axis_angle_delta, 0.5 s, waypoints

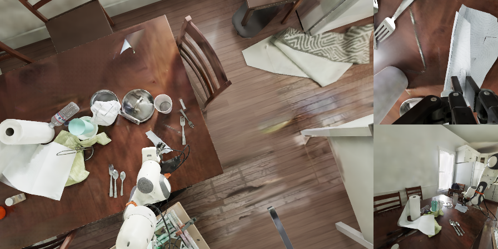R 419 -407 110, 33 -32 -89, -27 87 -41, 9. Camera 380 -548 1429, 4 -3 -100, -56 -83 0

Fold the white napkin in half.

position: 2.7 -4.2 -4.8; rotation: -0.40 0.92 0.07 9.9; gripper: 0.0
